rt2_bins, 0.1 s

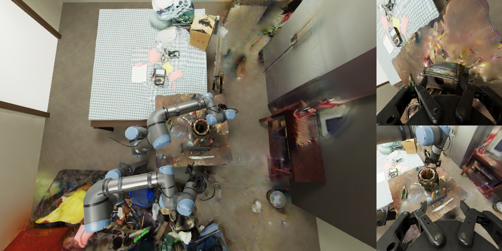R 595 156 424, 9 61 -78, 99 -14 0, 87. L 563 569 160, -37 5 -93, 92 -13 -37, 84. Camera 480 245 1391, -5 14 -99, 94 35 0

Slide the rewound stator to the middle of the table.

0 128 128 128 128 128 128 0 127 128 128 128 127 129 13
